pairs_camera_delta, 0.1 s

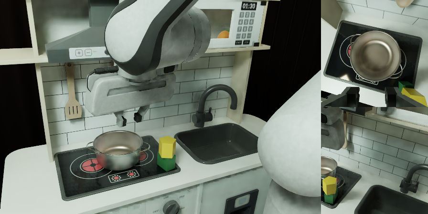R -66 26 597, -15 88 46, 78 -18 60, 31. Camera 397, 4 -92 -39

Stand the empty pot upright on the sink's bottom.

position x=-26 y=+23 z=+1 rotation rx=-0.2 ry=-1.2 rz=-0.4
